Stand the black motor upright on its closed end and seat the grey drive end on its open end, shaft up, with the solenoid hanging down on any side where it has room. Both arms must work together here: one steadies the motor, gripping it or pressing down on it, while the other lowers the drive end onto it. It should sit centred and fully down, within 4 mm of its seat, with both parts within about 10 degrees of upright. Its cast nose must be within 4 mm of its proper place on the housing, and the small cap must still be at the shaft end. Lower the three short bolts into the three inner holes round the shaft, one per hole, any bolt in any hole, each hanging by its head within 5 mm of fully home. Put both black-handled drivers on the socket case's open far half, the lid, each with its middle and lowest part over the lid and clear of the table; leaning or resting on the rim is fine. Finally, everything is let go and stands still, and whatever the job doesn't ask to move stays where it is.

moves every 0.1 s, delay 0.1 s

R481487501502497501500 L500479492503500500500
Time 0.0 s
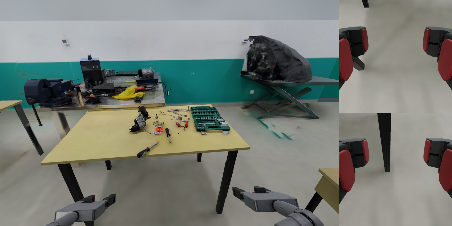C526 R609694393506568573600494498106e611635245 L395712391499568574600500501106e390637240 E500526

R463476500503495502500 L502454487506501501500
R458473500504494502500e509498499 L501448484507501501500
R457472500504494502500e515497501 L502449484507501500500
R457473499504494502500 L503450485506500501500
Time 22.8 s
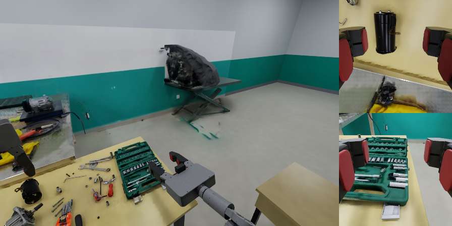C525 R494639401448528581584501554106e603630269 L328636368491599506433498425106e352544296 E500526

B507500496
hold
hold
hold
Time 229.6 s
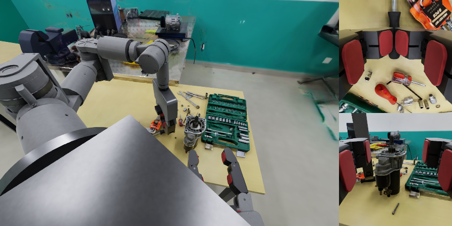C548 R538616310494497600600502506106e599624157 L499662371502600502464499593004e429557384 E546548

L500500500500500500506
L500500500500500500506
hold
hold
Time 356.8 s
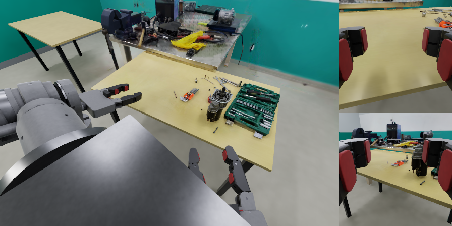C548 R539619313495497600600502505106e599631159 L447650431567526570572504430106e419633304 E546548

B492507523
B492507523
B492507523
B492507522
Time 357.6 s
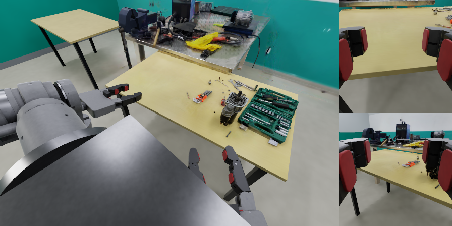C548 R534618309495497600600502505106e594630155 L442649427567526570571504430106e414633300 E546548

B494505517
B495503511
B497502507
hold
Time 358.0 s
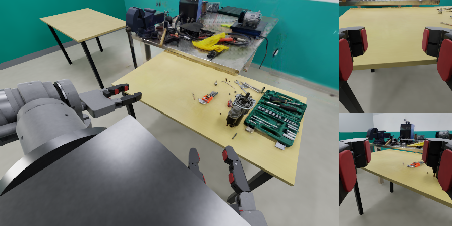C548 R536612310494497600600502506106e596623157 L443643428566526570572504431106e416626301 E546548

hold
hold
E324473
E324473
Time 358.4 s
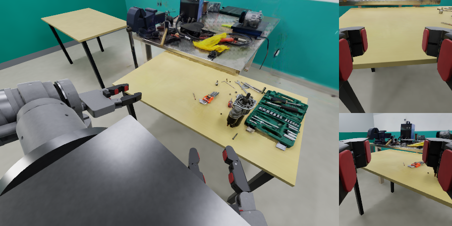C548 R536612310494497600600502506106e596623156 L443643428566526570572504430106e416626301 E541548

E371491
E441499
E487500
hold
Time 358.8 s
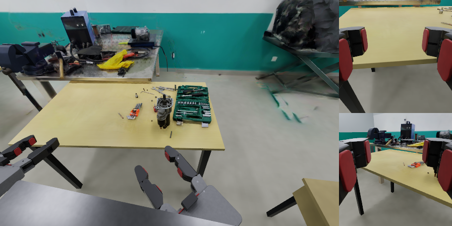C543 R491620320439497579579502561106e628632227 L348651364515526595599504483106e397634245 E511543

hold
L500500501e500500500
L503499506500501501500e498499499
L506498512500502502500e495499499
L509497519501504503500e493499499
L512496525502505504500e490498499
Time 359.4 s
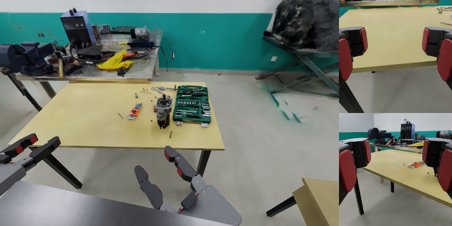C543 R491620320439497579579502561106e628632228 L350651367516526595598506482106e396634244 E511543

L517495529502506504500e489498498
L524496533502506504500e488498498
L530496536503507505500e488497498
L536496537503508505500e485497500
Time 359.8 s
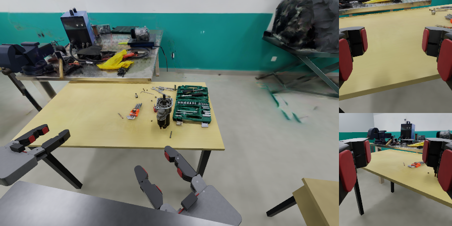C543 R491620320439497579579502561106e628632228 L358649380523525594596512473106e391633243 E511543

L543496537503509505500e483497500
L551497536504510504500e483496501
L557499533504510503500e484496501
L565500530504510503500e484496501
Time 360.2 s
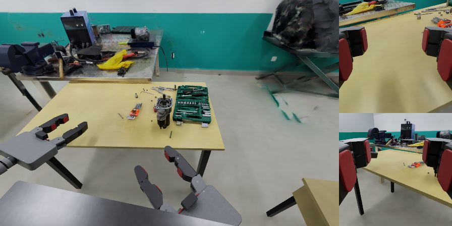C543 R491620320439497579579502561106e628632228 L378648396535522591590520461106e385632243 E511543

L571501524504510502500e485496501
L575502518504510500500e486496502
L578504511503509500500e486497503
L582506503502509499500e487497503
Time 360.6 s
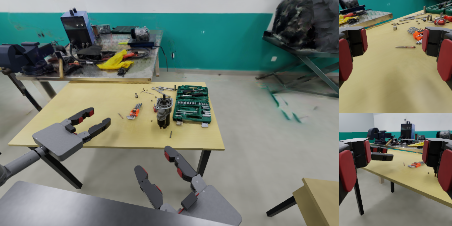C543 R491620320439497579579502561106e628632228 L409649405548518586583524449106e378631244 E511543

L580506496502509498500e487497504
L580507488502509497500e489497504
L576508482501508497500e490498503
L571507477500507496500e491498503
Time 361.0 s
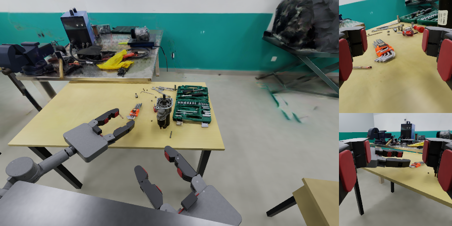C543 R491620320439497579579502561106e628632228 L444652403559514579576524439106e373630246 E511543

L567507473499506496500e492498503
L560507470498505496500e493498502
L556507467498505496500e495499502
L548506467498504497500e496499502
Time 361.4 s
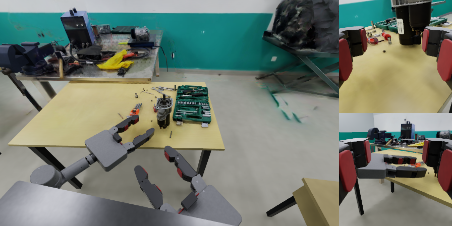C543 R491620320439497579579502561106e628632228 L472655391567511573571518432106e370629247 E511543

L542506467497504497500e496499502
L535505470497504497500e499500500
L528504475498502497500e500500499
L522503479498501498500e500500500
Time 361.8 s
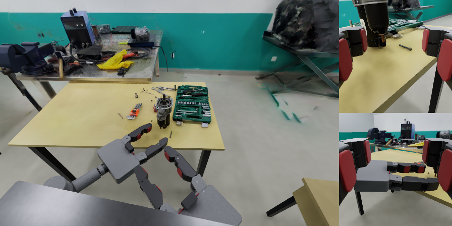C543 R491620320439497579579502561106e628632228 L489657377572511569568513428106e368629248 E511543

L515501484497501497500e496499502
L507502491e498499500
L504499497e498499502
hold
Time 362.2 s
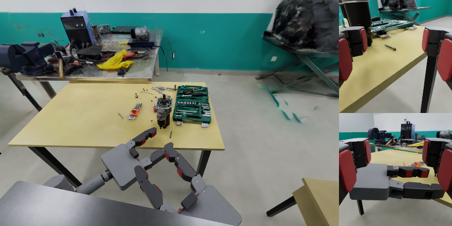C543 R491620320439497579579502561106e628632228 L494659371573511568567511427106e369629247 E511543

hold
hold
hold
L502505500499499501500e502501500
L507517499497495502500e514506493
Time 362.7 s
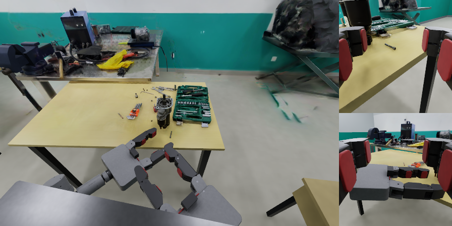C543 R491620320439497579579502561106e628632228 L494659372572511568568510427106e370629247 E511543

L513527500495491502500e531512484
L517528500494487502500e545514478
L519520501494484502500e555513476
L515502505496482501500e560509476
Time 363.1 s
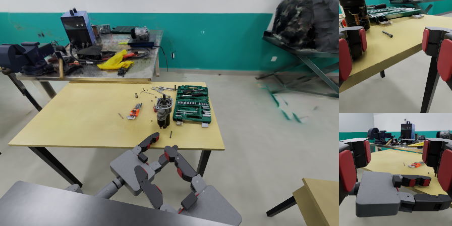C543 R491620320439497579579502561106e628632228 L500667371564517575575509434106e381633242 E511543

L500500500500500500500 B500500500
L500500500500500500500 B500500500
L497501506501496502500
hold
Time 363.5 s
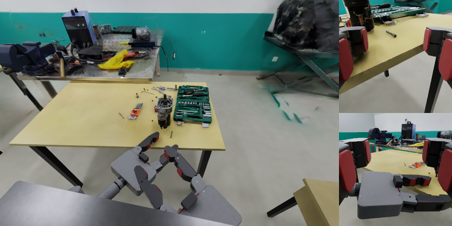C543 R491620320439497579579502561106e628632228 L500667373560517578577512438106e383634241 E511543

hold
hold
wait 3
L500488500
L501477500
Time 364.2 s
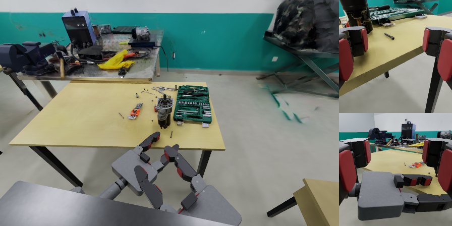C543 R491620320439497579579502561106e628632228 L500666372560517578578512438106e385634240 E511543

L502483501499496500500
L502490502498492499500
L503495502497490498500
L503496503497490498500
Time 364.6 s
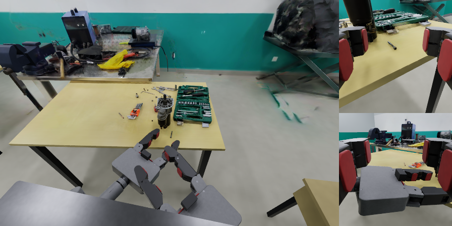C543 R491620320439497579579502561106e628632228 L501660373554518582582510444106e388635239 E511543

L502498503498491498500
L502499503498492499500
L503498503498492499500
L503499502498492498500
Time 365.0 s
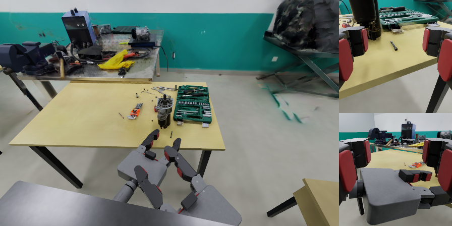C543 R491620320439497579579502561106e628632228 L502659374543520588589507455106e404634230 E511543

L502498503498492498500e524497496
L502498502498492499500e516501505
L501498501500496500500
L499499502
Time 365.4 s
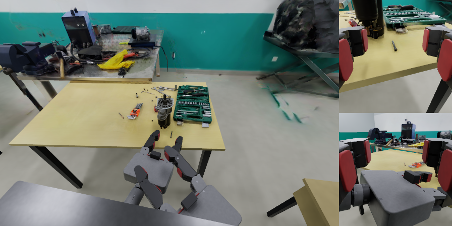C543 R491620320439497579579502561106e628632228 L503659375534521591593504464106e415633227 E511543

hold
hold
hold
L500501501500500500489
L500502502500500500489
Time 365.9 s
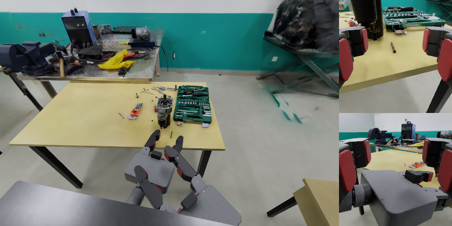C543 R491620320439497579579502561106e628632228 L504659375534521592593504464097e415633228 E511543

L500502502500500500507e488507517
L501503502e485509521
L499503503
L500502503500500500493
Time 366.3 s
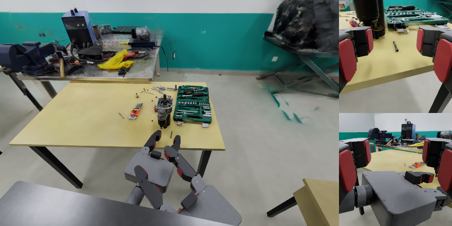C543 R491620320439497579579502561106e628632228 L503660376534521592593505465094e412635233 E511543

L500502503500500500492
L501503502e492505515
L501503502e491505517
L499503503500500500506
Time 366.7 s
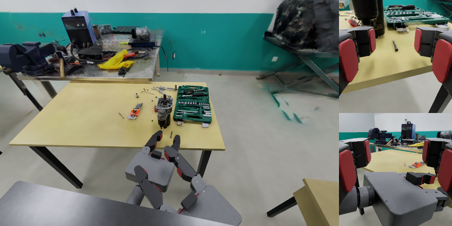C543 R491620320439497579579502561106e628632228 L503661377534521592593505465084e410636236 E511543

L501502503500500500487
L501502503500500500489
L500503503500500500515
L501503502e496502510
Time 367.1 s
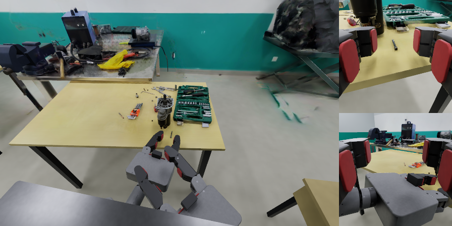C543 R491620320439497579579502561106e628632228 L504662378534521592593505464074e409637239 E511543

L501502502e495502511
L499502503500500500496
L500503503500500500490
L501503503
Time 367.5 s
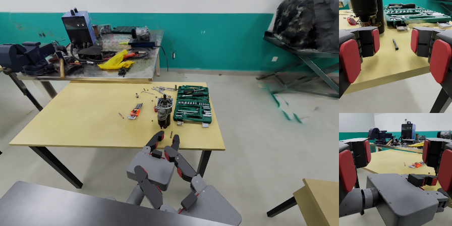C543 R491620320439497579579502561106e628632228 L504663379534521592593504464063e408638242 E511543

L501502503
L500502502500500500507
L500503502500500500487
L501503503500500500491e497501508
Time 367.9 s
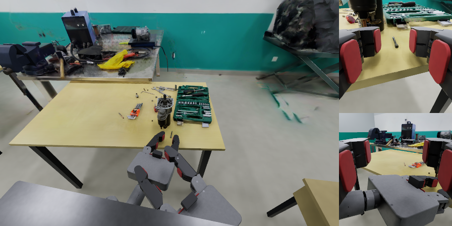C543 R491620320439497579579502561106e628632228 L504665379534521592593504464047e408638243 E511543

L501502503500500500514e497501509
L501502503
L500503502
L501502502500500500507
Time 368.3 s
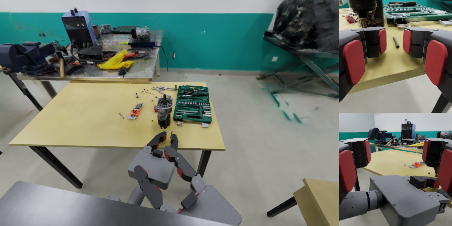C543 R491620320439497579579502561106e628632228 L504665381534521592593505465047e408638245 E511543

L501501503
L501500504
L501501504
L501501503500500500508
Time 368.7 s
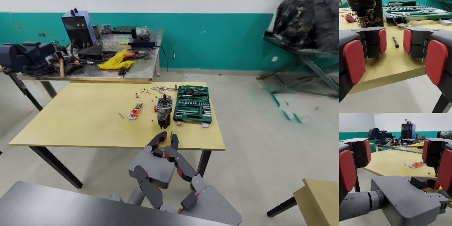C543 R491620320439497579579502561106e628632228 L505666382534521592593505465047e408638246 E511543

L502500503
L501500504
L501500504500500500506e498501508
L502501503500500500506e498501508
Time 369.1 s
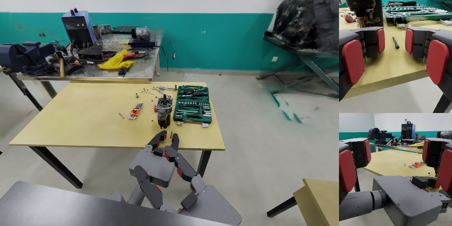C543 R491620320439497579579502561106e628632228 L505666383534521592593505465050e409639247 E511543

L501501503
L501500504
L501501504500500500509
L501501504
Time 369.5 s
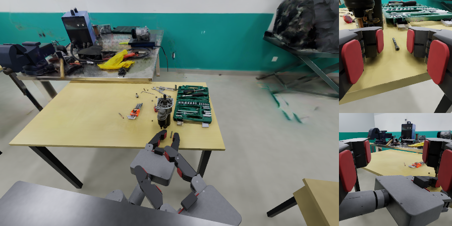C543 R491620320439497579579502561106e628632228 L506666385534521592593505464052e409639250 E511543

L502500503
L501500502500500500507
L500502501
L500503501
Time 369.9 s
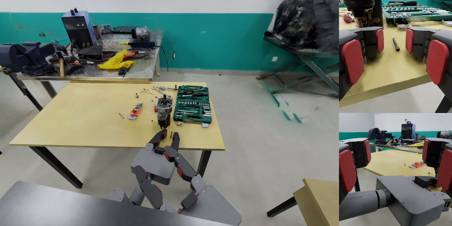C543 R491620320439497579579502561106e628632228 L506667386534521592593504465046e409639251 E511543

L501503500
L500504500
L500503500
L500504500500500500505
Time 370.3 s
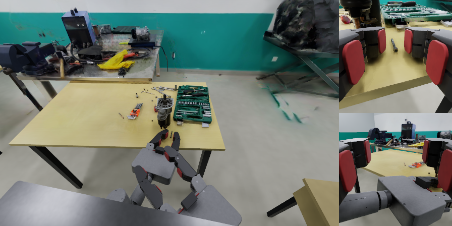C543 R491620320439497579579502561106e628632228 L507667386534520592593504464045e410639251 E511543

L500504500e497500505
L500504500e497500505
L500500500
L500500500500500500500
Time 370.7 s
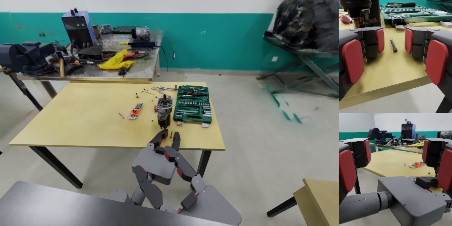C543 R491620320439497579579502561106e628632228 L507667386534520592593504464049e409639252 E511543

L502494500
L500498500
L500501500
L499502500
L499501501
L499503501
